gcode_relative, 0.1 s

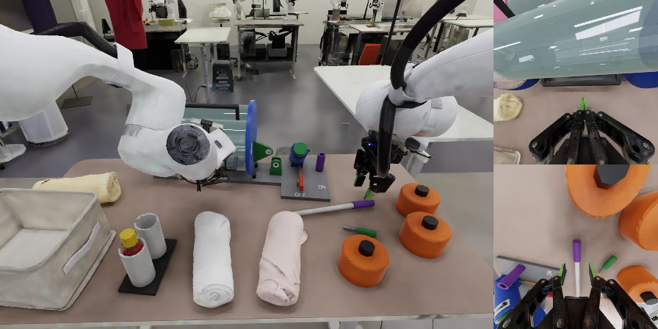R 499 -357 67, -2 12 -99, -99 -17 0, 55. L 540 88 100, 71 8 -70, -1 -99 -12, 0. Camera -94 -39 568, 82 1 -57, 0 -100 -2

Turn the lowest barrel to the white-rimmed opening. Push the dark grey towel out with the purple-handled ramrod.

T1 G91 G1 X0.0 Y0.0 Z0.0 A0.0 B0.0 C0.0 S55.3
T2 G91 G1 X0.7 Y-0.5 Z-2.5 A0.0 B0.1 C0.0 S0.0
